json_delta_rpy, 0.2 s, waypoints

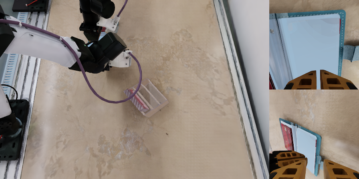R 296 -30 45, 8 72 -69, -8 -69 -72, 19. L 249 46 18, 2 -22 -98, -19 -96 21, 0. Camera 382 -537 753, 2 44 -90, 100 -3 1

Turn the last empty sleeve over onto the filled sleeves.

{"right": {"position": {"x": -5.7, "y": -9.2, "z": -5.5}, "rotation": {"roll": -0.5, "pitch": 0.5, "yaw": 0.0}}, "left": {"position": {"x": -4.1, "y": -24.3, "z": 5.0}, "rotation": {"roll": -4.0, "pitch": -0.1, "yaw": -2.5}}}
